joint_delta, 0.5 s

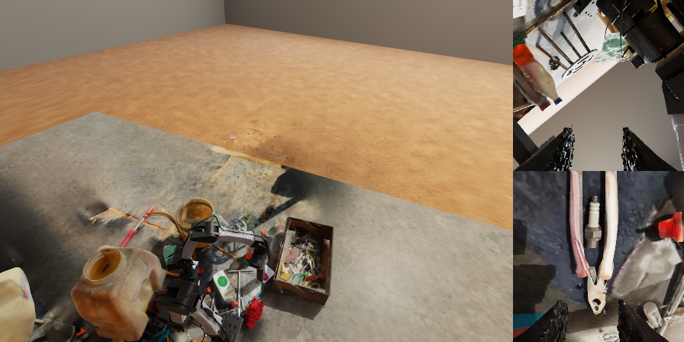R joints 28 155 92 -25 -9 102, 365 -7 122, -5 14 -99, -96 -27 1, 34. L joints 6 111 23 22 67 -72, 255 97 326, 25 -91 -34, 76 -4 65, 33. Camera -241 499 1572, 27 -72 -64, -94 -35 0

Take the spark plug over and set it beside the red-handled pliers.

done
